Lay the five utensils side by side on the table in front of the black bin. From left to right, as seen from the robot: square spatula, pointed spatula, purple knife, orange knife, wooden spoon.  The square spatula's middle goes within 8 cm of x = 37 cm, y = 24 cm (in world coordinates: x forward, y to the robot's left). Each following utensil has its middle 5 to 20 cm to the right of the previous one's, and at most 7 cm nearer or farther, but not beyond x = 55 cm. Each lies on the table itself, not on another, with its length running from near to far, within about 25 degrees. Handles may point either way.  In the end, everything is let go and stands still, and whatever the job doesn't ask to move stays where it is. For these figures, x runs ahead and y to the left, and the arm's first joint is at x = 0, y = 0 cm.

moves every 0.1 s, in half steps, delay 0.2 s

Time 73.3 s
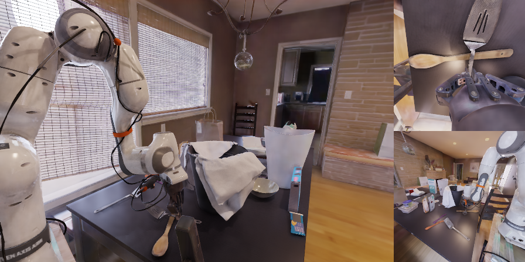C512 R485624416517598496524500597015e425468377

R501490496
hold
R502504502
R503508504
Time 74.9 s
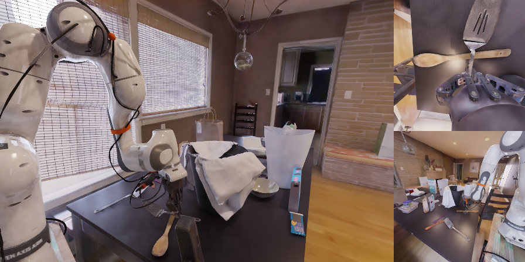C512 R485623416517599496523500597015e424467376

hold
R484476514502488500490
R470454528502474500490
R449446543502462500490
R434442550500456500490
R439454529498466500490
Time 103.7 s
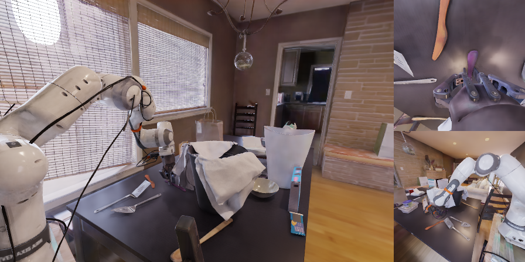C512 R468631498513598487568501574023e429500412

R501512504504500499494
R501512504504498499479
R501512504504498501481
R497500506504498501481
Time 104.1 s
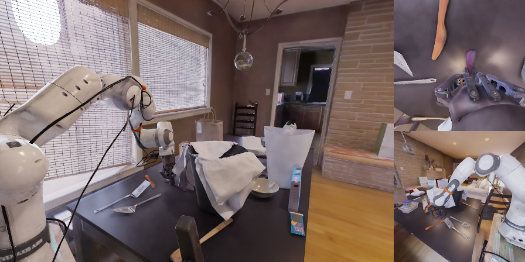C512 R468631498513598487568501574019e429500412

R493490509504498501481
R481474521
R470458530
R459448538
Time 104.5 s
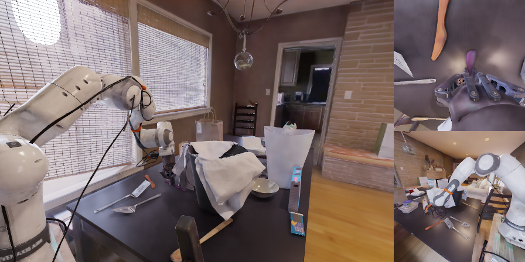C512 R467630499513598488567500574019e428500413

R451444537
R461454522
R473466508
R485476496
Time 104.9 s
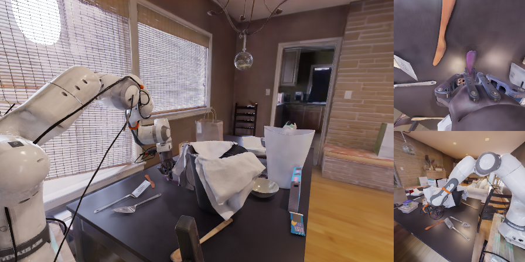C512 R462626506515598489566498575019e426500414

R490484489
R494486489
R495488491
R497492492
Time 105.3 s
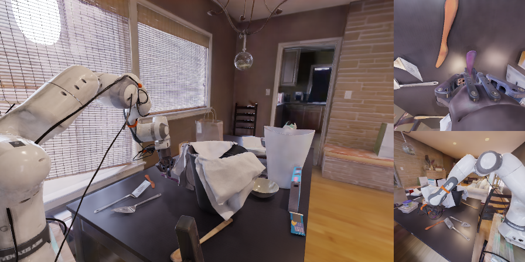C512 R461624506513598489567499574019e425499414

R495496493
R495500493
R495502497
hold
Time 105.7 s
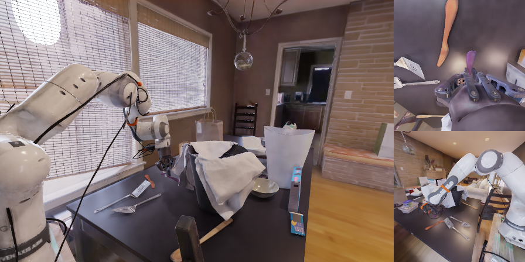C512 R461623505513598488568500573019e425498413

hold
hold
hold
hold
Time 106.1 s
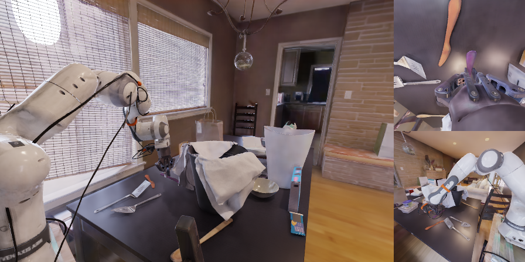C512 R460623504513599488567500574019e425498413

hold
hold
hold
hold
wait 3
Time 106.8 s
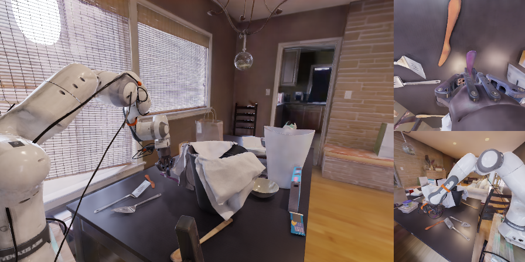C512 R461623505513599489567500574019e425497413

hold
R481480495500490500490
R462458487500480500490
R443448469502472502490
R433442451502466502490
R448456449500472500490
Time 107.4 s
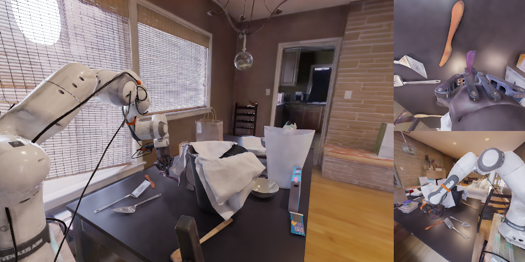C512 R457620505512599491562500579019e424494411

R454462432500470498490
R459468421500464498490
R463472406502458500490
R465472396502454500490
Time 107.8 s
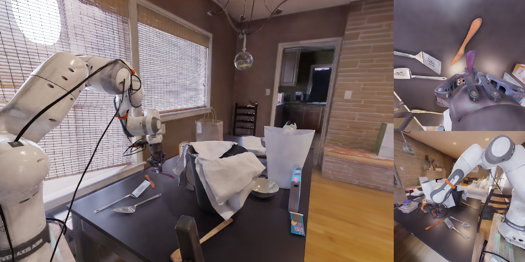C512 R447614498511599494546500589019e421484404

R480476416500466498490
R488478411500464498490
R490478411502460498490
R494484426502466498490
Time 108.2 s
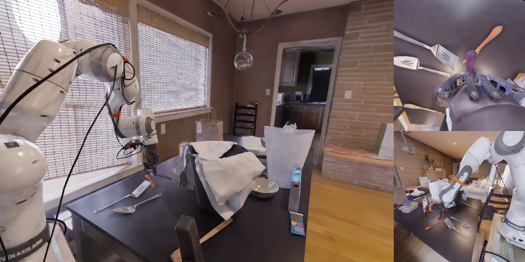C512 R443612487510599496531501595019e420477397

R499484417502464498490
R500484413502458498490
R503484431502466498490
R506486425502464498490
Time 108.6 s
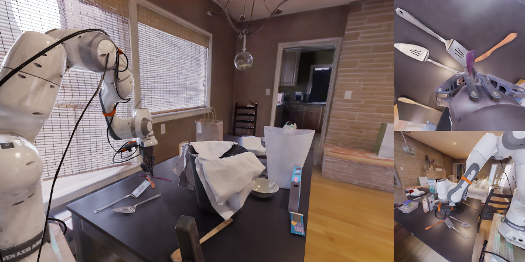C512 R442611476509600499513500599019e418471389

R507486418502458500490
R505488437502466500490
R510490428500464500490
R512490424500460500490
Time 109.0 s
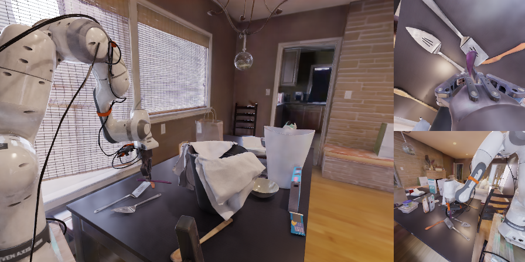C512 R443612465508600500494500600019e416467383

R508490440500468500490
R513492434502466500490
R516494429502462502490
R514494442502468500490
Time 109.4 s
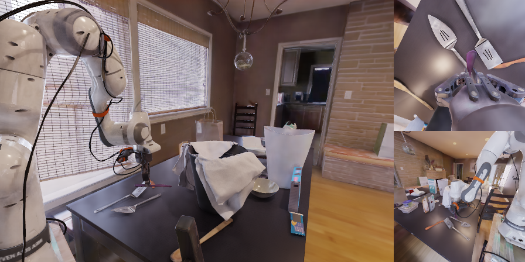C512 R445612455507600501478500597019e415464377

R519498435500466500490
R521502431500462500490
R518502443500466500490
R522510438502466500490
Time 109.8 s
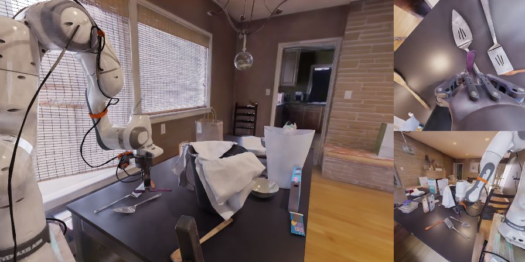C512 R447614444504600502461500592019e414462373

R523516436502464500490
R524516440502466500490
R525528444500468500490
R524532454500470498490
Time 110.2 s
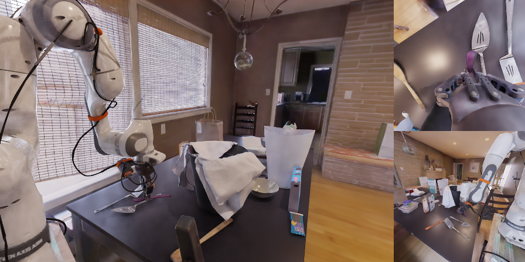C512 R450618432502600502444499583019e416462371

R521538465500472498490
R519536477500476500490
R515538490502484500490
R514536500502488500490
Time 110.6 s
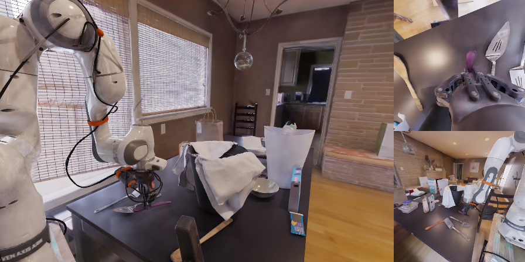C512 R452622425502600502435500576019e418463370

R513534504502492500490
R509530509
R510526513
R510524517
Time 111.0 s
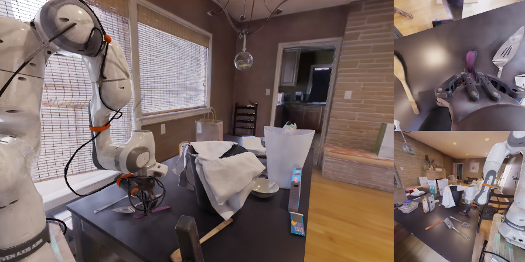C512 R453627422501600502431499573019e423465371

R512524516
R512526516
R512522516500502498523
R513518518500502498523
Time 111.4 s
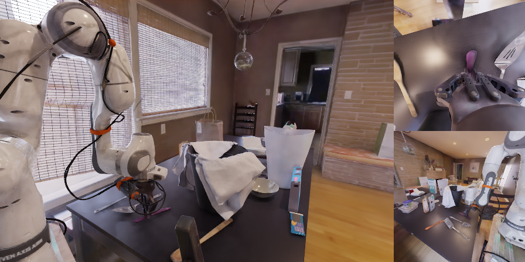C512 R453629422501600503430499572019e425466373

R510514517498502498523
R513510518500502498515
R513508518500502498505
R512506516
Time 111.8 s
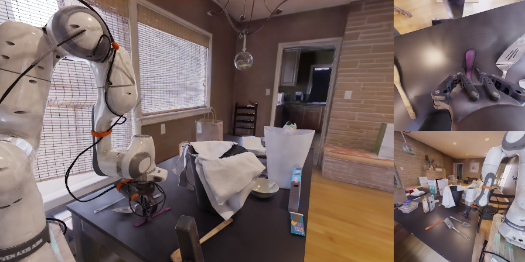C512 R452630422501600503431499572042e426467374

R510506515
R507506509
R503504504
hold
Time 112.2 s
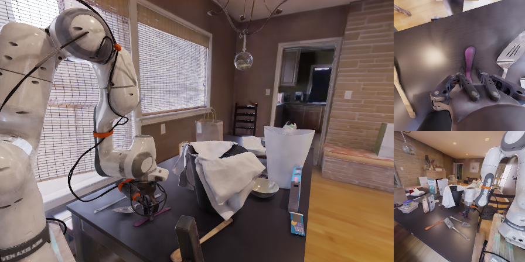C512 R454631424502600503431499573042e427468376

hold
hold
R500496498
R500496498
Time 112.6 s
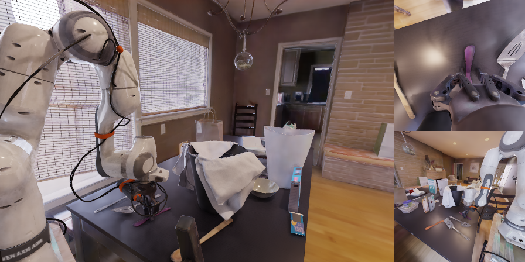C512 R454631424502600503431499573042e427469376

R500496498
R500496498
R500496498
R500496498
R500496498
R500496498
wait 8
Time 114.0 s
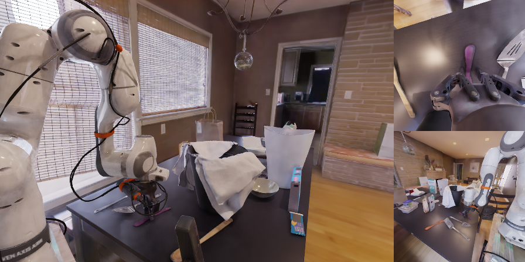C512 R454631424502600502431500572042e426468375

R497480496
R497458496
R494434517500490500500
R493420533500478498500
R486428557501468496500
R482442571501460496500
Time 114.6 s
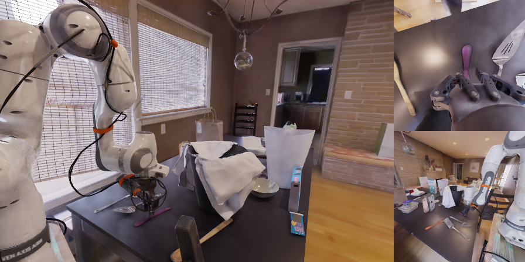C512 R452623428501600503428499570042e422465372

R482460573502462498500
R483472583502458500500
R486478591502456502500
R489486582502462502500
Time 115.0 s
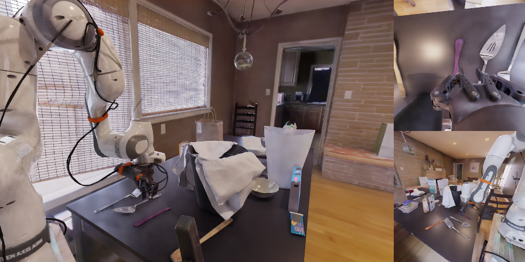C512 R449617436503600503418501557042e416462370

R486490591505460503500
R479494600505454503500
R482500585505462505500
R481502594503458506500
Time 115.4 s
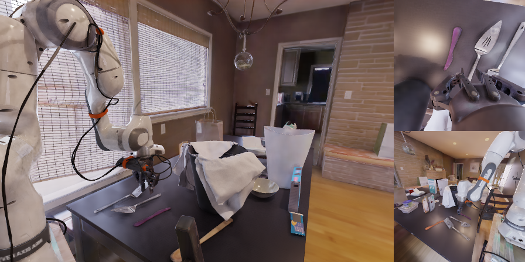C512 R447613447504600504408502540042e416462372

R481502599503454504500
R488504586503462504500
R487504595503460504500
R485504599503454506500
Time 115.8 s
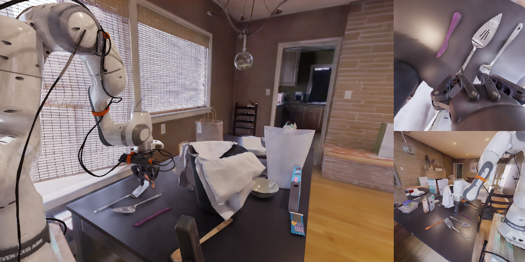C512 R444611457503600504402502521042e418464375

R489506584503462506500
R489508594505460505500
R488510601505454503500
R490512588505462503500
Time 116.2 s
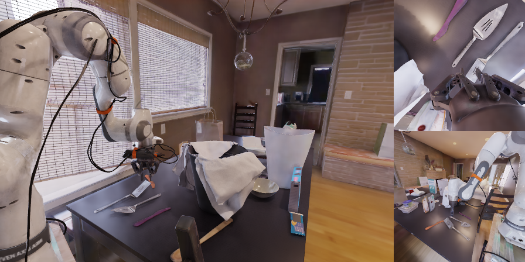C512 R441609467501600505400501503042e421467378

R489514596503460506500
R492514604503456506500
R495516596503462506500
R498524601503462506500
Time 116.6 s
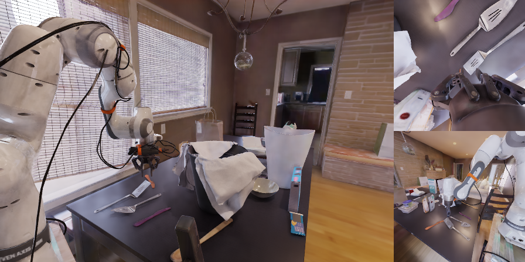C512 R439608479500600506402501481042e426471383

R501532597503464506500
R501538593503466504500
R503538582503472504500
R503546566503476504500
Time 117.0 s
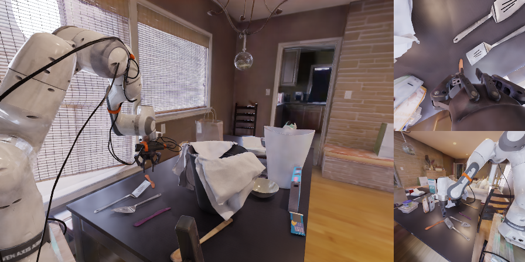C512 R439608489499600506406501467042e430475387

R507550552503480504500
R508550541503482504500
R509550535500486502500
R509546533500488502500
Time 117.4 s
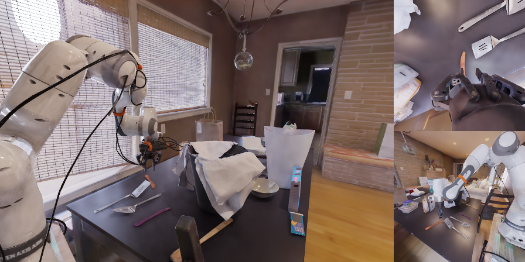C512 R438611495497600507409500458042e433480391

R508544531502488502500
R506542531502488500500
R508544529502488500500
R508538525502490500500
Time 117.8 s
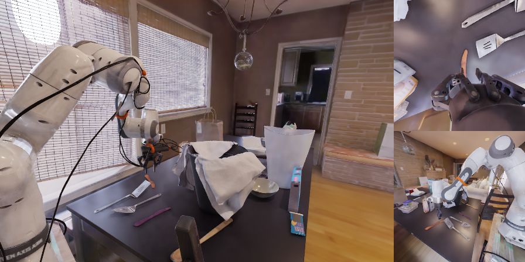C512 R438614497496600507411499454042e435483394

R507534521500492500500
R506530517
R508528517
R508528515
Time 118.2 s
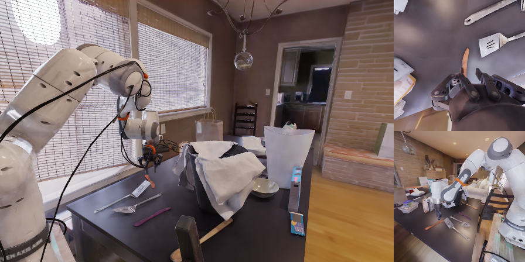C512 R438615499496600506412499452042e436485395

R508528515
R504526512
R501518510
R501510508
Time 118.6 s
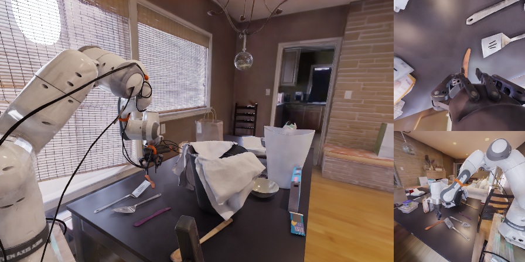C512 R439617499496600506413499451042e436487396

R501502506
R501496504
R500494500
R500494498
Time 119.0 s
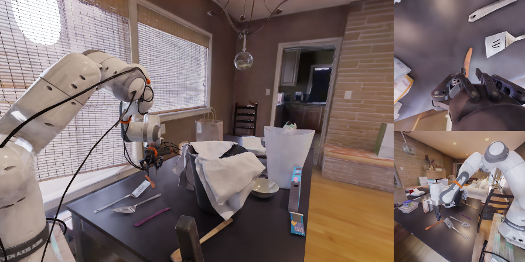C512 R439619501495600506413499450042e437489398

R500496498
R499496496
R499496496
R499496494
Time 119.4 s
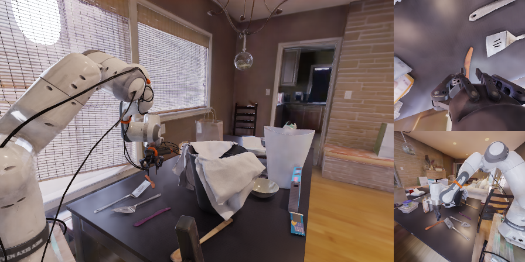C512 R439619501495600506413499450042e437489398

R499498494
R499498494
R497520496
R494544501
R496560501
R495568505
R495564507
R495554511
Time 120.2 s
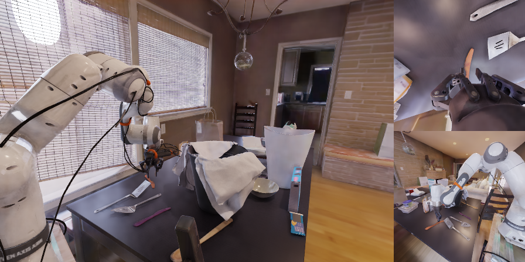C512 R439625500496600506414500449042e437491399

R498540512502506502500
R500530516502506502500
R500522516500506502494
R500516514500506500494
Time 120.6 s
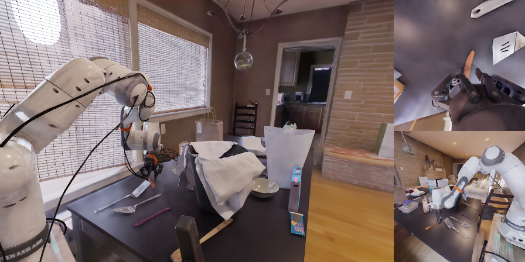C512 R439629499496600507414500448042e438493401

R500516514500506500489
R500518514500506500494
R500520514500506500488
R498520512500504502494
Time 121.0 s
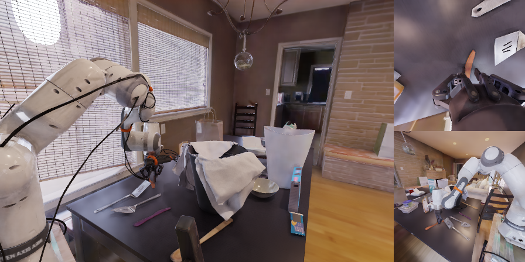C512 R439630500496600507414500449029e438494401

R499518510500504502488
R497518508500504502494
R497518508500504502477
R497520506498504502481
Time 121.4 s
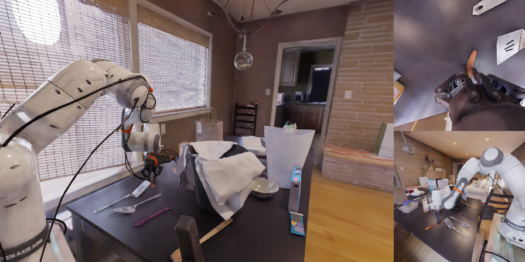C512 R439630501496600507414500449017e438494402

R497508505498504502483
R496496503498504502492
R494480503
R494464501
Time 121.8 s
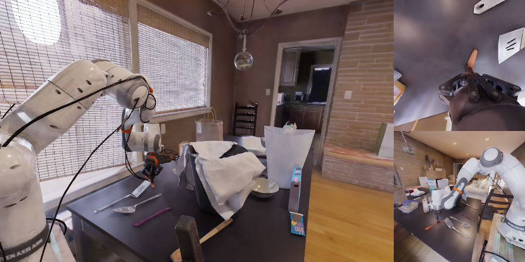C512 R439630501496600508414500450000e438494402

R496454501
R497446494
R499454490
R498466486
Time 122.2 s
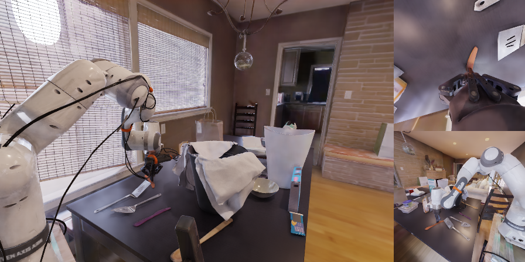C512 R439627503496600509414501450000e438494401

R496476484
R496484482494502503500
R496486482494502503500
R496486482
